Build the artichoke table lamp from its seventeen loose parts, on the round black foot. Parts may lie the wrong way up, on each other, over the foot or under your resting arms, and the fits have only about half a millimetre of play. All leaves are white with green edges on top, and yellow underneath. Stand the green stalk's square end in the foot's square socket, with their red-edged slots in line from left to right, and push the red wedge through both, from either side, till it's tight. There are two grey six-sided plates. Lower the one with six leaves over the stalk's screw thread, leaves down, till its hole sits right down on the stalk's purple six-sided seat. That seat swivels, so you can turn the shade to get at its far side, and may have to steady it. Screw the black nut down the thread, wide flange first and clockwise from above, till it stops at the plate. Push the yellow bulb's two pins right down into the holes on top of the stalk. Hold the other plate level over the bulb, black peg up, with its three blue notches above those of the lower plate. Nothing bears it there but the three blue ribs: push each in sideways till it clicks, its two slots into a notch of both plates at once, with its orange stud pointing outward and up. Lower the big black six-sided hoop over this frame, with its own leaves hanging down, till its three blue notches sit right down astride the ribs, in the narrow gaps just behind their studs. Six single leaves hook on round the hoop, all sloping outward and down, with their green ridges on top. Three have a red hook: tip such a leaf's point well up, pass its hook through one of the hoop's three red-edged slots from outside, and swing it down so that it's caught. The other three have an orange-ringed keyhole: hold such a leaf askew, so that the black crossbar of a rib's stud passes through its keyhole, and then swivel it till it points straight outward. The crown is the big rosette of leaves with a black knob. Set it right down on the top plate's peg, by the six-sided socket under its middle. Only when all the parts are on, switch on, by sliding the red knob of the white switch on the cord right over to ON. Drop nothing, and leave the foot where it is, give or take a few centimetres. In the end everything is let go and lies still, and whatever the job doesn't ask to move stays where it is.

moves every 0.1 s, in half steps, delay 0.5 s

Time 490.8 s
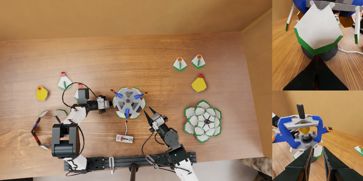C583 R519733255444526579581498558026 L475771264594533511513494401000

L473502522510500501500
L476502521510500501500
L483502519510500501500
L488504517508500501500
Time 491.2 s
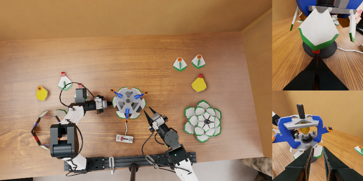C583 R519733255444526579581498558026 L472771265594533511514494401000

L490504516
L490504516
L490502516
L490502516
